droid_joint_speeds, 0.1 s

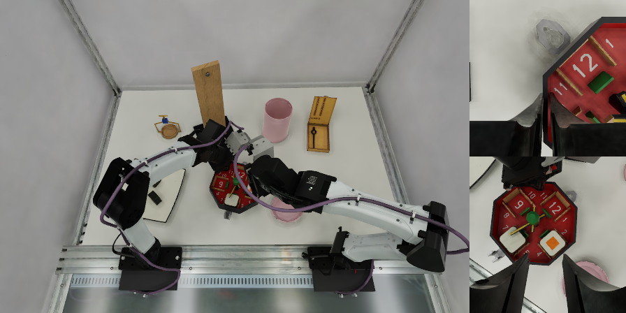R joints 64 68 60 -34 23 22, 189 -36 220, 65 44 -61, 53 -85 -4, 35. L joints -35 98 64 -26 14 21, 300 59 86, 24 -49 -84, -87 -50 5, 5. Camera -160 2 970, 49 3 -87, 0 -100 -3

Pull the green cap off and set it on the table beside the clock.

[0.03, 0.07, -0.02, -0.01, 0.05, 0.03, 0.59, 0.00, 0.00, 0.00, -0.01, 0.01, 0.00, 1.00]
